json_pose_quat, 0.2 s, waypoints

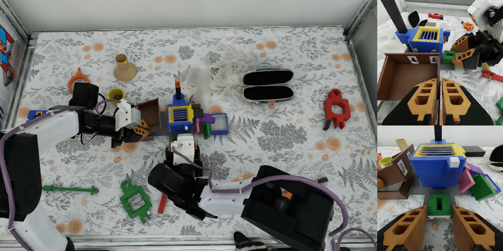R 305 20 36, 89 5 -46, 5 -100 -1, 38. L 347 125 68, 7 -87 -49, -99 -10 4, 4. Camera 5 -2 845, 42 0 -91, -1 -100 -1
{"right": {"position": [0.305, 0.020, 0.036], "rotation": [0.017, -0.854, -0.017, -0.519], "gripper": 0.038}, "left": {"position": [0.347, 0.125, 0.068], "rotation": [0.351, 0.646, -0.571, 0.365], "gripper": 0.004}}

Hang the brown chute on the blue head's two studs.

{"right": {"position": [0.306, 0.019, 0.032], "rotation": [0.008, -0.854, -0.023, -0.520], "gripper": 0.026}, "left": {"position": [0.352, 0.120, 0.072], "rotation": [0.351, 0.627, -0.590, 0.367], "gripper": 0.000}}
